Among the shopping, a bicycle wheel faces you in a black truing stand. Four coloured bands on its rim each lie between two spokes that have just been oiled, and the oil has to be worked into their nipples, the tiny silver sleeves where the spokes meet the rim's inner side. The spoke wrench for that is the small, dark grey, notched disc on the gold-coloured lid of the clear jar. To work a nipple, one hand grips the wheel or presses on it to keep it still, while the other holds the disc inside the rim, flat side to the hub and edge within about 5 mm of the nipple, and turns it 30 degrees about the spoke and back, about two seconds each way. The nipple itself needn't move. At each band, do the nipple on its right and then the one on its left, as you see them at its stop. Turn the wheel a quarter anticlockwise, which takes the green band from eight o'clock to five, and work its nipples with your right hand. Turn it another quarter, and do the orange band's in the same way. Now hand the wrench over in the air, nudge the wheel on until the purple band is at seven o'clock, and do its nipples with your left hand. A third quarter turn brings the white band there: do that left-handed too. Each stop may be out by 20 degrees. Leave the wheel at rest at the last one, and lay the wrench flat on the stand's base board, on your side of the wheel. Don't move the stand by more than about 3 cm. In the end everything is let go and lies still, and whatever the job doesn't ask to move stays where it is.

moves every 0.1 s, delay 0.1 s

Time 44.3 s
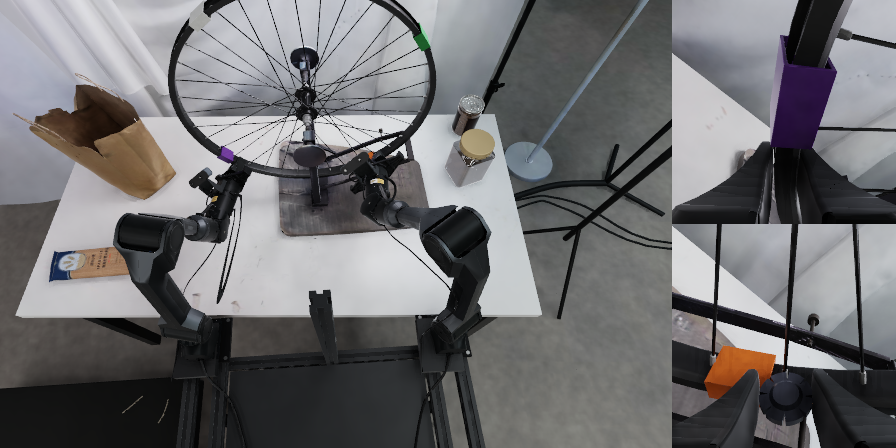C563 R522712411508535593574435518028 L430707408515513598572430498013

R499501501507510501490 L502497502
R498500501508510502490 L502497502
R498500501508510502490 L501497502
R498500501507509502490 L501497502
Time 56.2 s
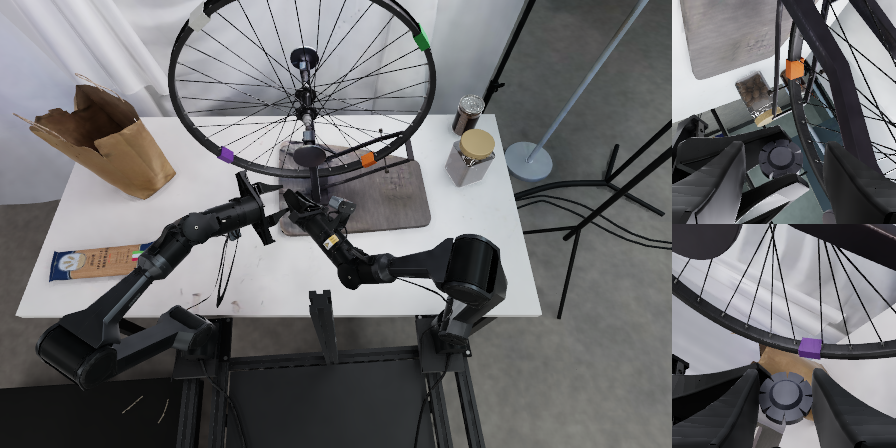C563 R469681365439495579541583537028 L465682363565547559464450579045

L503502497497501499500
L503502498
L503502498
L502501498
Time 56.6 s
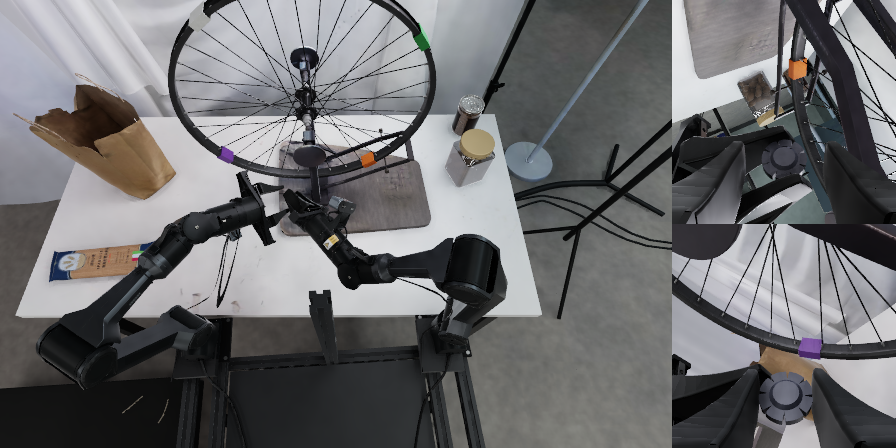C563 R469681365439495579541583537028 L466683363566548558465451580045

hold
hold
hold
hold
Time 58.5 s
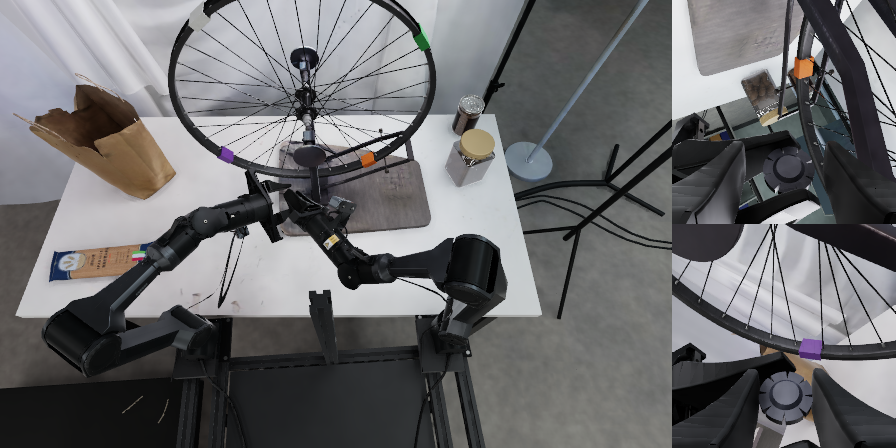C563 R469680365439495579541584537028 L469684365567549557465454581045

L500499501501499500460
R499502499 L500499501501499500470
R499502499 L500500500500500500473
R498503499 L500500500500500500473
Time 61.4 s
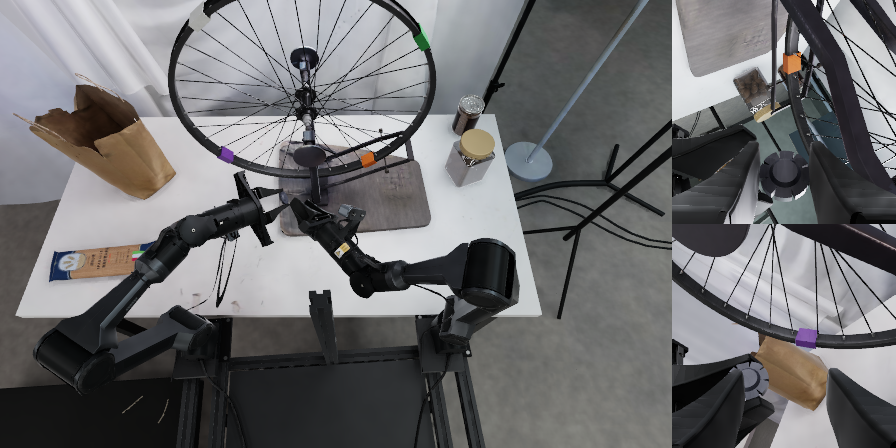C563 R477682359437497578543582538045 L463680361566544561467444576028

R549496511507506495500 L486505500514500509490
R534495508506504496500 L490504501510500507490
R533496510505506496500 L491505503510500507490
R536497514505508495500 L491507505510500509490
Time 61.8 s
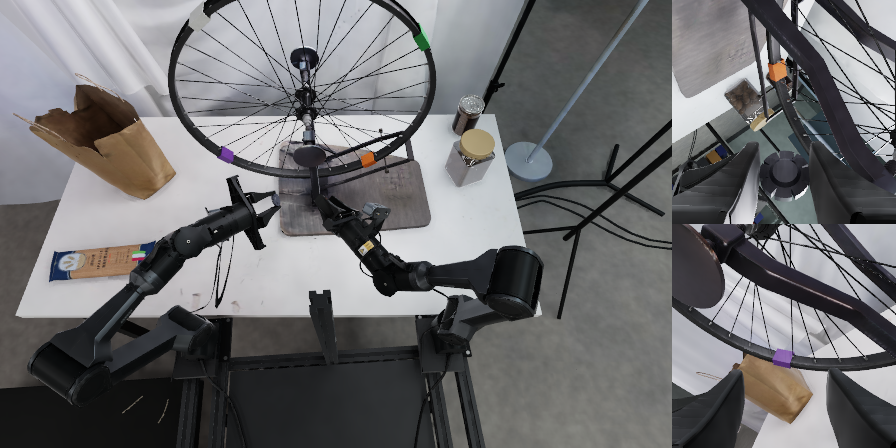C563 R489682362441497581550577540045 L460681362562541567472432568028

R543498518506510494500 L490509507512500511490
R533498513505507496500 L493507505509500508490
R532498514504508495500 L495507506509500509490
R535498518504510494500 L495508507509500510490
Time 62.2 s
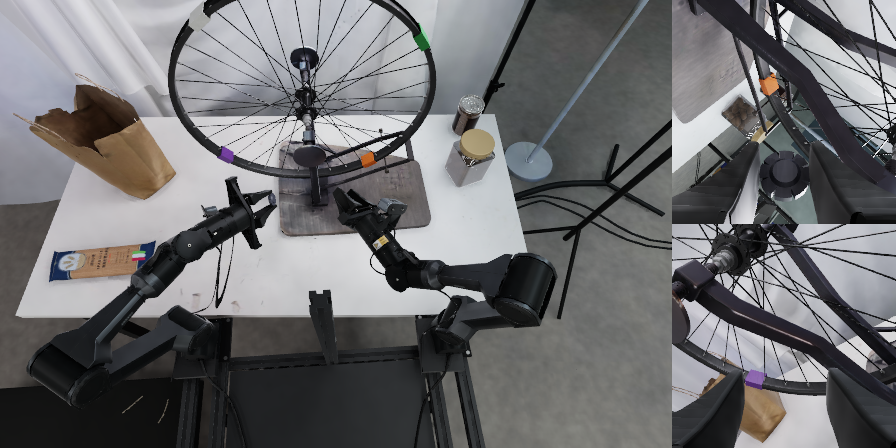C563 R500683368448498585558572537045 L457682363558539572479422559028

R541499521505512493500 L494510509510500513490
R532498515504509495500 L495511507507501511490
R531498516504509494500 L497512508507501512490
R534499519503510493500 L497514509507502514490
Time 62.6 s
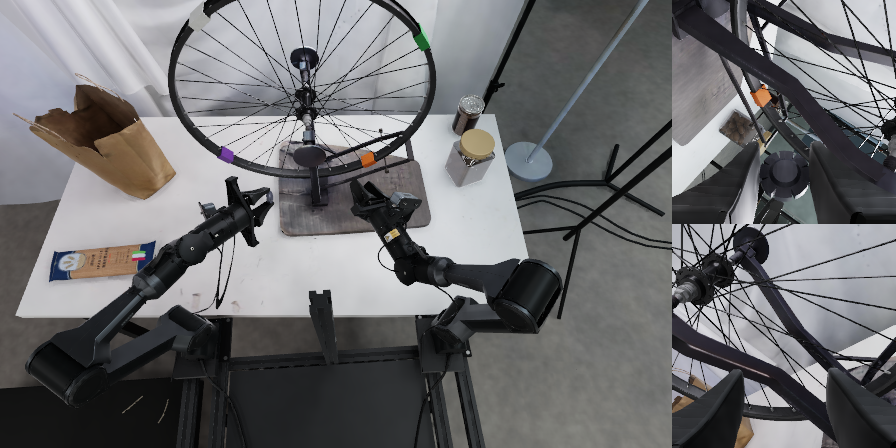C563 R510685375457499590567567532045 L456682365554536576487415550028

R540500523503512492500 L497515511508501515490
R530499516503509494500 L498513508505501512490
R529499517503509494500 L498513508506501513490
R531500521502510492500 L498514508506501514490
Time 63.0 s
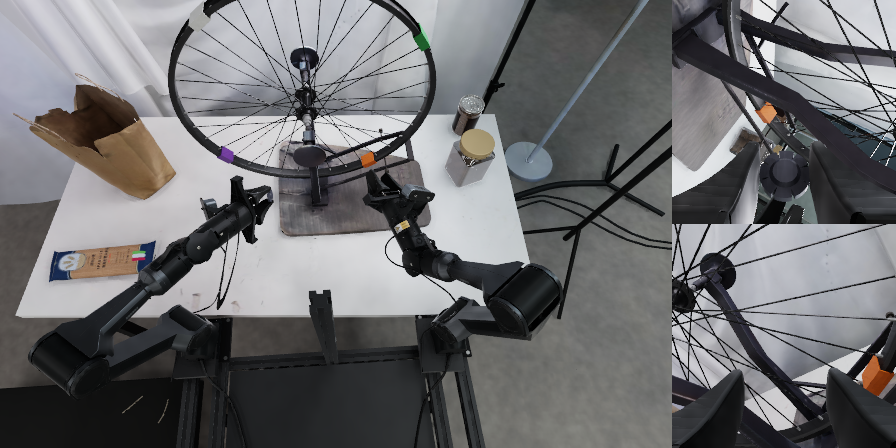C563 R520685381467500595575561526045 L455685368550538578497411545028

R536502527502512491500 L497514510507501516490
R526500520502509493500 L498512507505501513490
R525498522502508494500 L499512507505501514490
R528498526502509493500 L499513508505501515490
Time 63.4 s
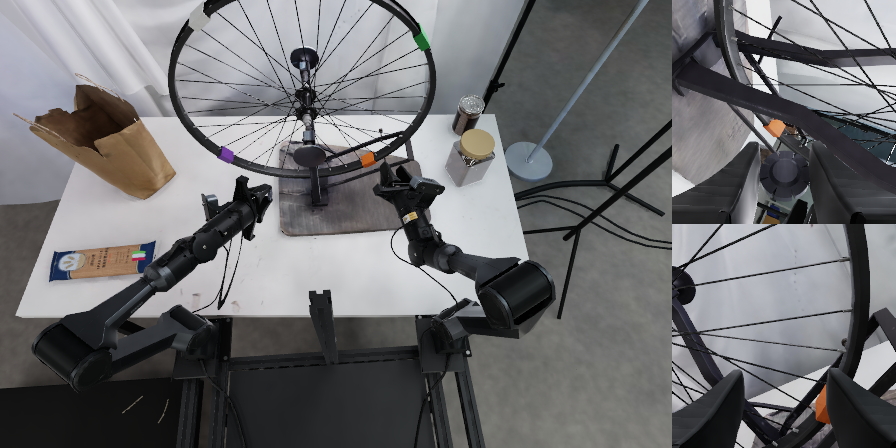C563 R529688389478503597582555517045 L455687371547538580510408538028

R531499530501510492500 L498514509505500516490
R524498523501507493500 L498512507504500513490
R519497522501505494500 L498512507503500513490
R515497521502504495500 L498512507503500512490
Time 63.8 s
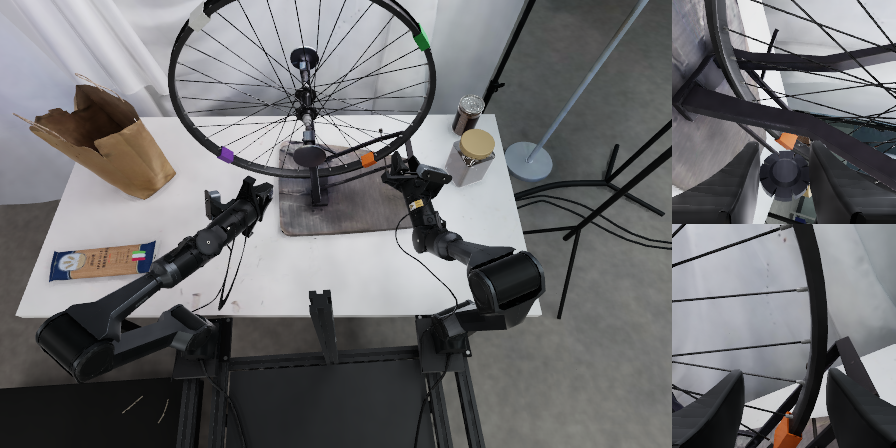C563 R537689398486505599587549510045 L455689373542539582522408532028

R514497521502504495500 L499511507503501512490
R512496518502504496500 L499508506503501510490
R511495515502503496500 L500507505503501509490
R510495513502503497500 L500506504502500507490
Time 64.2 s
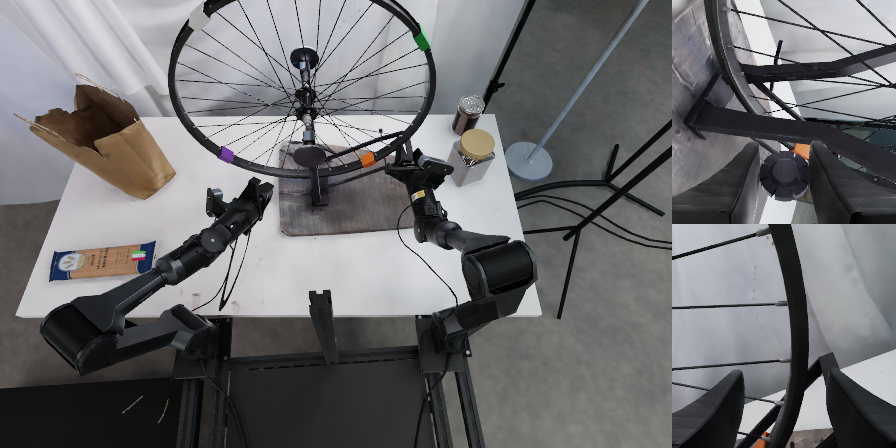C563 R540690404489506599589545507045 L454692375539540583532410529028

R508495509502502498500 L500505504501500505490
R506495505 L500507505502501508490
R505494502 L500508507503501510490
R504494502 L500508508504501512490
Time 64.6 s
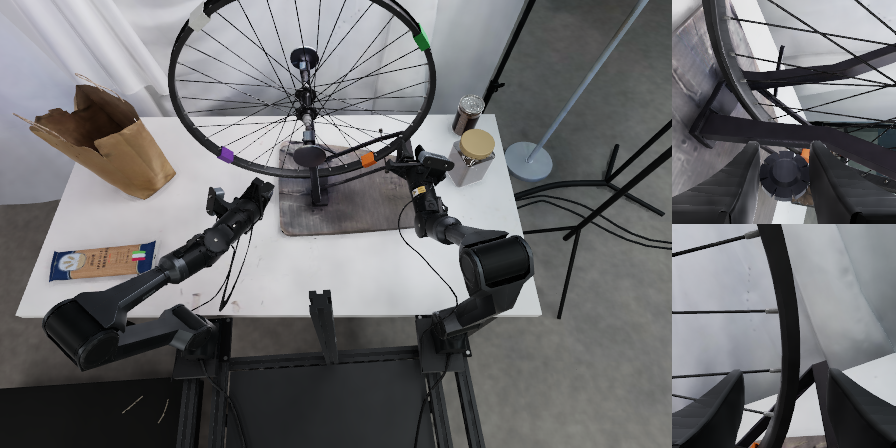C563 R540691406490506599590543507045 L454693376536541584537411527028

R504494501 L500507508505502513490
R505494501 L500505506504502511490
R504494501 L500504504502501507490
R502495501 L501503503501501505490
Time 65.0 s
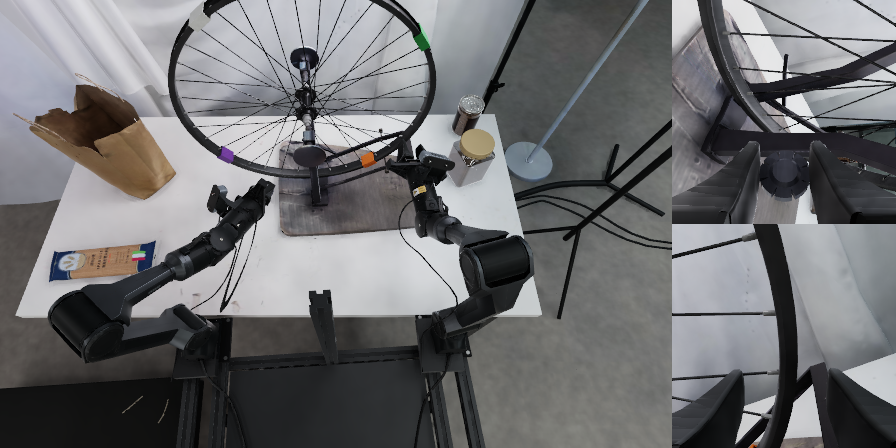C563 R541690406491506599590543506045 L454694378533541585547415523028

R501495500 L501503502
R501496500 L501503502
R501497500 L501503501
R500497500 L501502501
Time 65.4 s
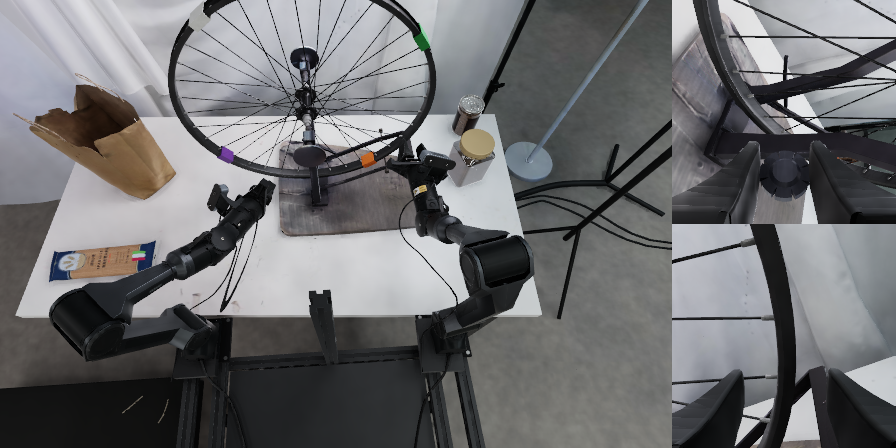C563 R542690406491505599590543506045 L454695378532542585549416523028

R500498500
hold
hold
hold
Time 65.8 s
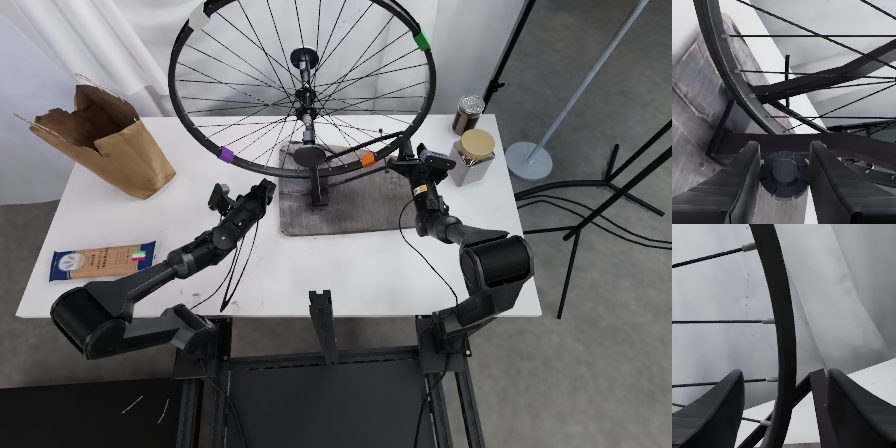C563 R542689406491505599590543506045 L454695378532542585549416523028

hold
R499499509 L500504504503501507490
R498499519 L501507509505502515490
R498501526 L501509513507502521490
R498507527 L501508514508503524490
R499509521497500500500 L500509514507502524490
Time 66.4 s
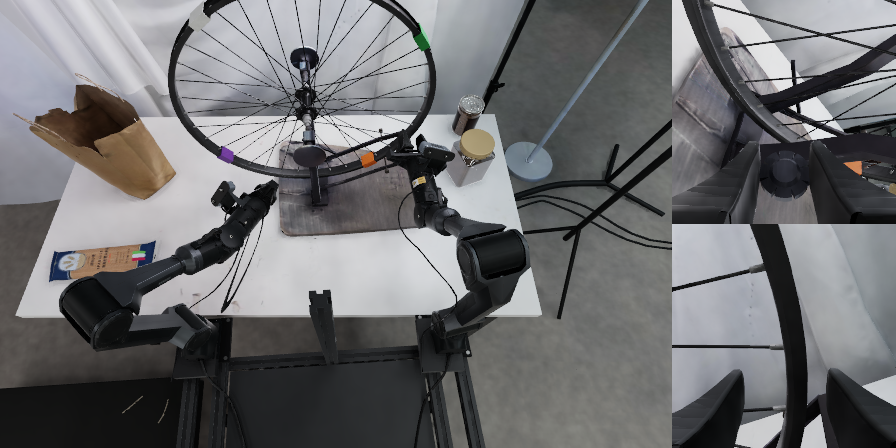C563 R541686413491501600590542508045 L455698381526543587565426517028

R499510516497500500500 L499509514507501524490
R499509509497500500500 L499509513506501524490
R499509505497500500500 L499509513506501524490
R500509502497500500464 L498509513505501524490
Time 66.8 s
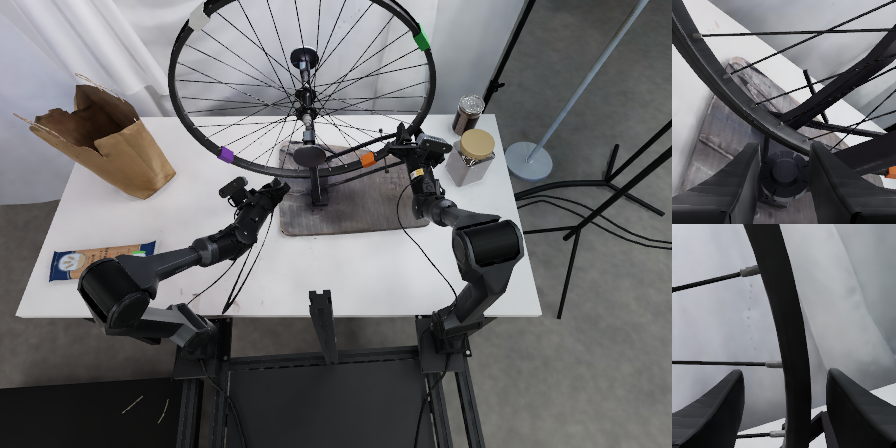C563 R541687417491501600590542508045 L456702386516543589584446511028

R500510501497500500464 L498509513505500524490
R500510501497500500479 L497508513505500525490
R498508501 L497508513505500525490
R501499500498500497500 L496508513504500525490
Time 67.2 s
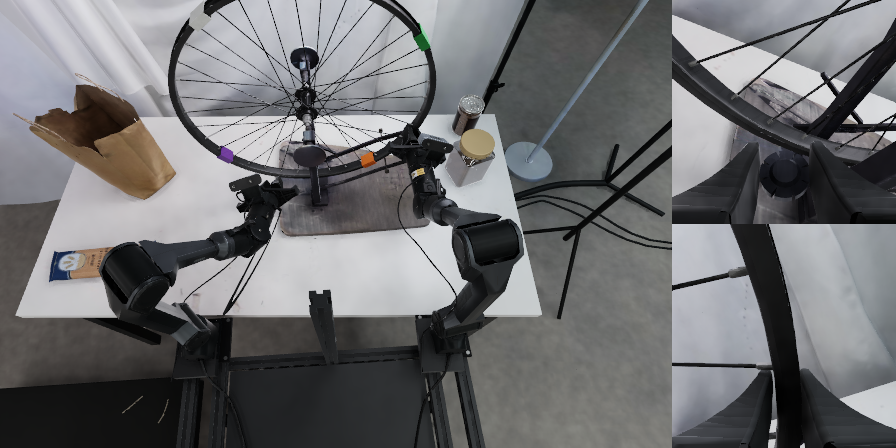C563 R542688417492502600591542506014 L455706390505542591596472508028

R505490500498500494500 L496508513504499524490
R510476500499500488506 L496507512503499524490
R514460499501501484500 L495507512503498524490
R515452499503501481500 L495507511502498524490
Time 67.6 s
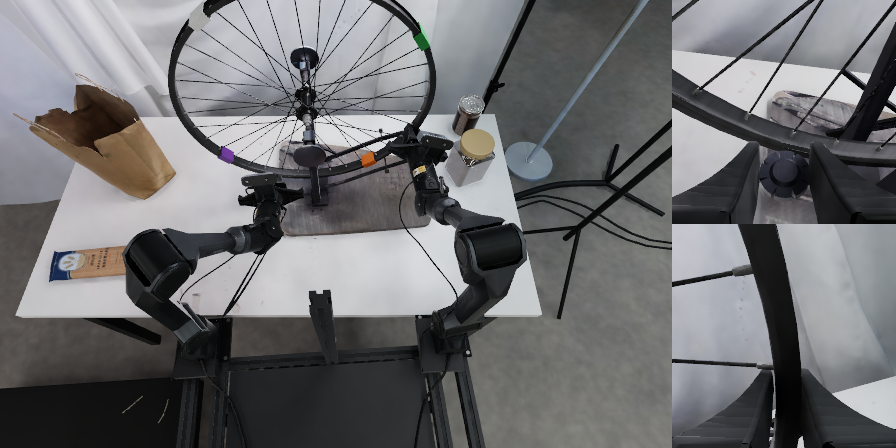C563 R543684417492506599594533506013 L455709395493539592600499508028

R512454498503501482500 L495506510502498521490
R509463499503501486500 L495504508501498516490
R506468499503501489500 L495503507501498514490
R504472499502500491500 L496502506501499512490
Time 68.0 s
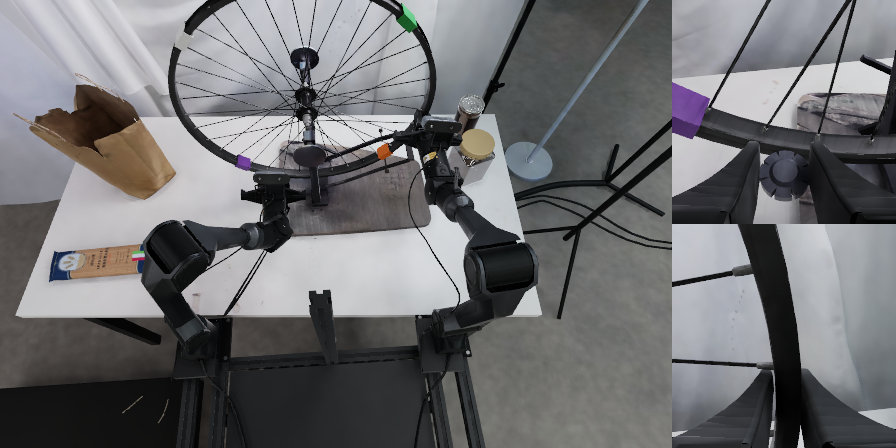C563 R546673417493506600598517506013 L453712398483535592597521509028

R503475499502500492500 L496502505501499511490
R502478499502500493500 L497502504501499508490
R501481499502500494500 L497501503501499507490
R501483499502500495500 L498500502501499505490
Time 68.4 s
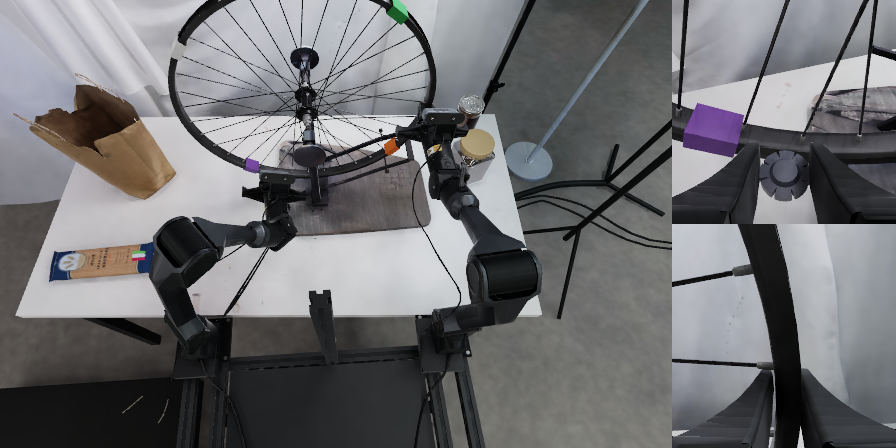C563 R547668417493506600599509506013 L453713399479533592594532510028

R501488499502501497500 L497501503501498507490
R501491499 L497502505501498510490
R501493500 L496503506500498513490
R501494500 L496503505500498511490
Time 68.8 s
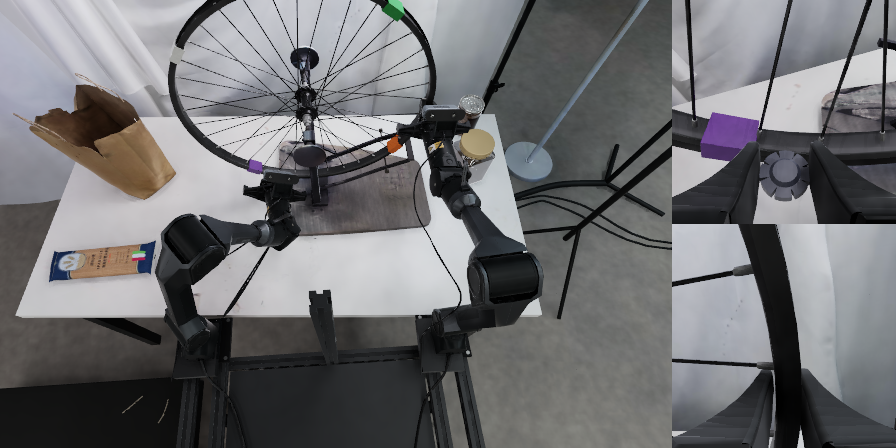C563 R548666417494506600600506506013 L452714401474530592590542511028

R501494499 L497501503500498506490
R501494499 L497499501
R500494500 L498498500
R500495500 L498499500
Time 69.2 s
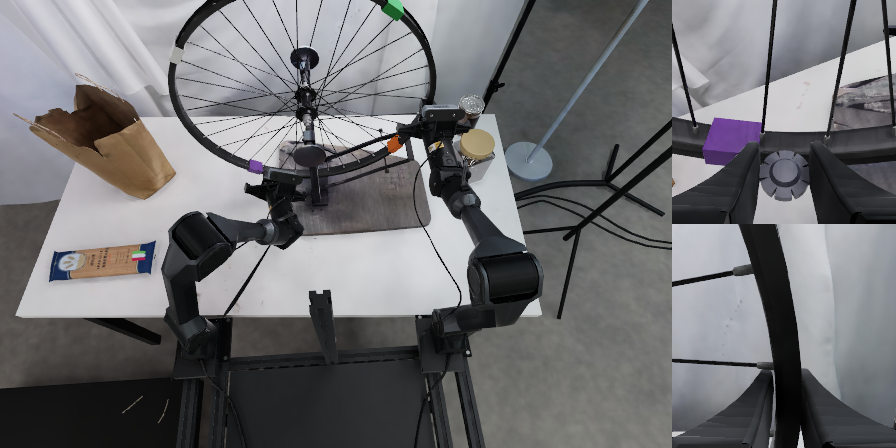C563 R548666417494505600600506506013 L451715402472529591587548512028

R500496500
R501497500
hold
hold
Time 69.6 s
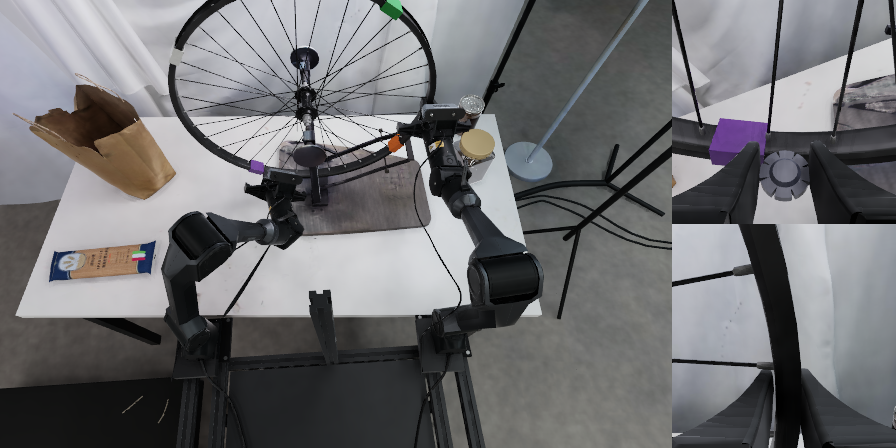C563 R548665417494505600600505506013 L451715402471529591587548512028

L495499505501499501490
L491500510501498502490
L490500513502498503490
L490499515502499504490
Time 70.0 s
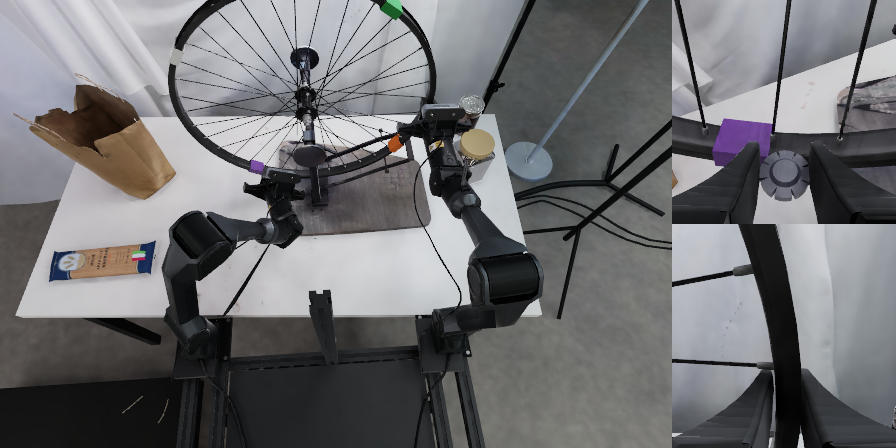C563 R548665417494505600600505506013 L449715403469528591586548514028

L494499511501500503490
L497499508
L499499505
L501500504
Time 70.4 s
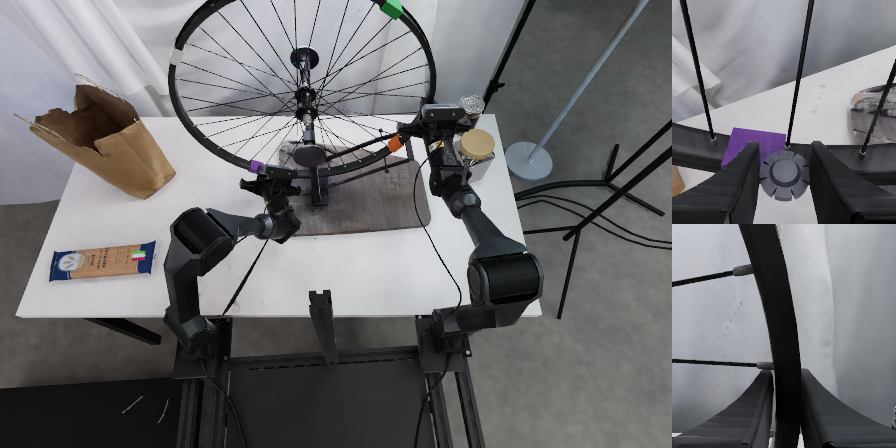C563 R548665417494505600600505506013 L447715406467527591586549516028

L502500503499503502490
L502501502498504502490
L502501502497507502490
L502502501495509502490
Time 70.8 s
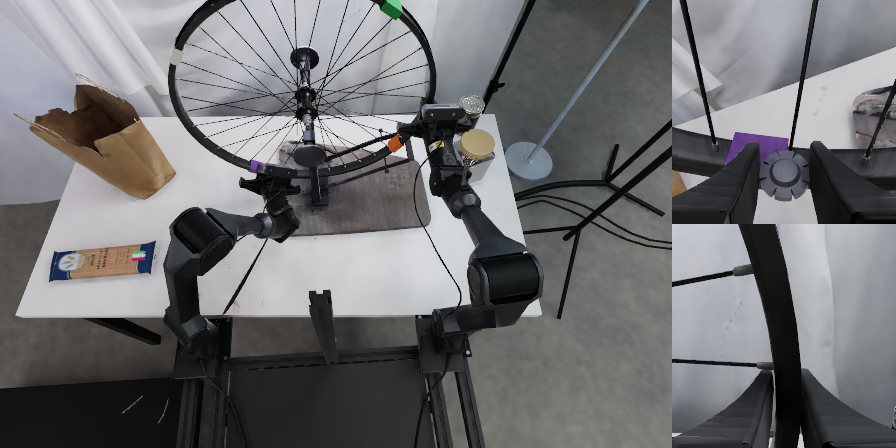C563 R548665417494505600600505506013 L447715407469527591585550514028

L501501500494510501490
L501500499493511501490
L501500499493511501490
L501500499494511501490
